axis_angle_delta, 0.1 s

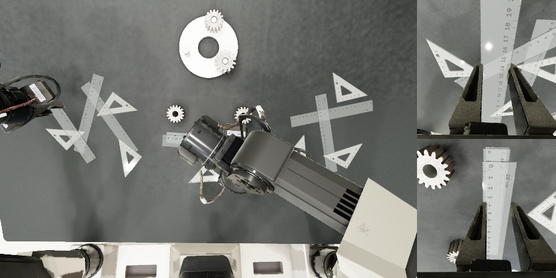R 283 -52 64, 2 -6 -100, -100 7 -2, 27. L 371 348 72, -1 0 -100, 56 -83 -1, 27. Camera 380 -3 563, -16 1 -99, 1 -100 -1

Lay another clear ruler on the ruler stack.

right position: -0.1 0.0 -0.4; rotation: -0.49 0.87 0.00 0.4; gripper: 1.4
left position: 0.0 0.0 0.0; gripper: 1.5
